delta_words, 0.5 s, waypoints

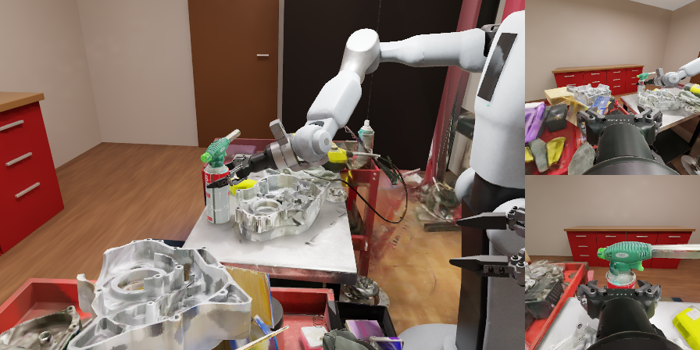R -143 403 923, -93 37 7, 7 1 100, 101. L 252 268 413, -83 27 48, 50 -2 87, 102. Camera 531, 0 39 92, 100 0 0

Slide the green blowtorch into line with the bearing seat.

R right 3 down 1 near 1 ccw 27 open 1
